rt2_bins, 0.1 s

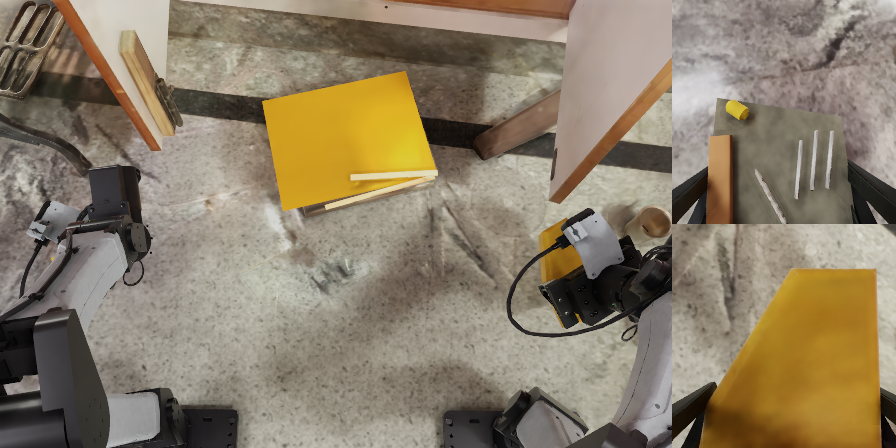R 217 -331 109, 43 18 -88, 51 -86 8, 89. L 265 392 54, 17 61 -77, 96 -29 -2, 84. Camera -5 2 872, 36 1 -93, 1 -100 -1

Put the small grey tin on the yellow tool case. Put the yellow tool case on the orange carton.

0 127 147 138 129 129 128 35 128 128 128 128 128 128 52
